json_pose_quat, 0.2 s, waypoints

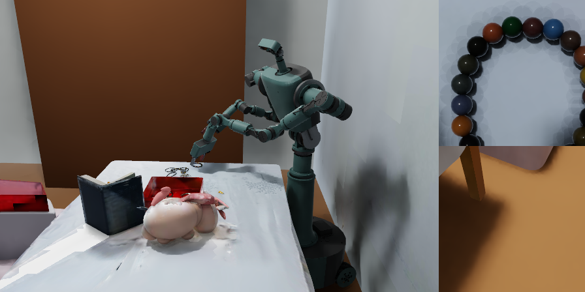R 321 -416 86, 78 0 -63, 1 -100 2, 86. L 458 -154 29, 25 -36 -90, -82 -58 0, 76. Camera 1020 1740 837, -32 -88 -34, -94 34 0
{"right": {"position": [0.321, -0.416, 0.086], "rotation": [0.008, 0.903, 0.012, 0.430], "gripper": 0.086}, "left": {"position": [0.458, -0.154, 0.029], "rotation": [0.104, 0.864, -0.449, 0.201], "gripper": 0.076}}

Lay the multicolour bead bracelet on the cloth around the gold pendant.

{"right": {"position": [0.322, -0.418, 0.086], "rotation": [0.007, 0.902, 0.011, 0.431]}, "left": {"position": [0.459, -0.153, 0.017], "rotation": [0.103, 0.865, -0.448, 0.202]}}
